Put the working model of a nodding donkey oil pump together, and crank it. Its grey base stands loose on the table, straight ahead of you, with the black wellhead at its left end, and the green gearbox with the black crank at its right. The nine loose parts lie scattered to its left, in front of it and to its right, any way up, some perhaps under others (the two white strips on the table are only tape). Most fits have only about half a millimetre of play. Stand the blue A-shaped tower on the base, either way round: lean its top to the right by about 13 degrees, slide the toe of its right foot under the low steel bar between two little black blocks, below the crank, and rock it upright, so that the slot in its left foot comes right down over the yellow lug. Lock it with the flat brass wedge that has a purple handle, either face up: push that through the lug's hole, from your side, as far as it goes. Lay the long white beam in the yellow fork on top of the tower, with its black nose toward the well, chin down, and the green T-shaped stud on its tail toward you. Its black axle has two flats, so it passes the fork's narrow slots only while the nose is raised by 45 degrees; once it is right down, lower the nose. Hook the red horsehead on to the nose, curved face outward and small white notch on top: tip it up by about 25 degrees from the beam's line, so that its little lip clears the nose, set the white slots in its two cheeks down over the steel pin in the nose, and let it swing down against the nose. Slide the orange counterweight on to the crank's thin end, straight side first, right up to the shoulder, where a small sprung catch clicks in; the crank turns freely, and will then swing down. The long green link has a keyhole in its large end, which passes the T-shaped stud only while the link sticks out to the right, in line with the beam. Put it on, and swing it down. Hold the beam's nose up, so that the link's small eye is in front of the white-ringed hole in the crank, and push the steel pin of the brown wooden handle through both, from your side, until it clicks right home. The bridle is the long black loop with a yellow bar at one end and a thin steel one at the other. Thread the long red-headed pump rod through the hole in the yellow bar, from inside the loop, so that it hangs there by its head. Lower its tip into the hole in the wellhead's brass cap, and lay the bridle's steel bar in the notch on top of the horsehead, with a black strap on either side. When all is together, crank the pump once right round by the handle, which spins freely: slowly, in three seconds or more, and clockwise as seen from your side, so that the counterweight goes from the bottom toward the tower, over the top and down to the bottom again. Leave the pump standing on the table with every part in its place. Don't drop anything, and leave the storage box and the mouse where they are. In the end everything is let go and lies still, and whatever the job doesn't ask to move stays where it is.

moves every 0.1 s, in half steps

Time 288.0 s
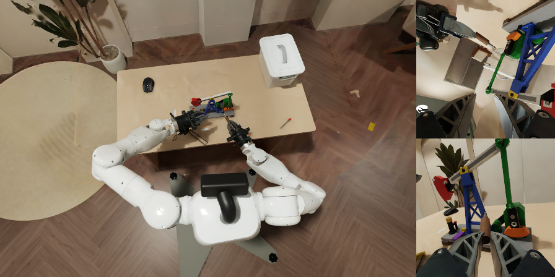C571 R530794380448506585584521550014e611755272 L499766380588516545452542577024e408708299

R510522504477524519490 L495508516473490475500
R508520504479524519490 L495508516473490475500
R510522504479524519490 L495508516475492473500
R510522506479524519490 L493510516475492473500
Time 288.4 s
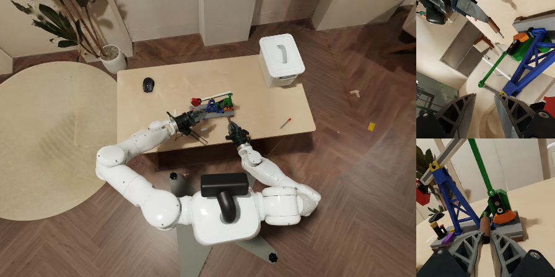C571 R533799381463515592588539529013e607759270 L498767383587508549458564564024e409713300

R510522508479526519490 L493510516475490475500
R503516528483520515490 L495508516475490475500
R498510544487514511490 L497506514475490475500
R502502536494508506490 L498506510485494485500
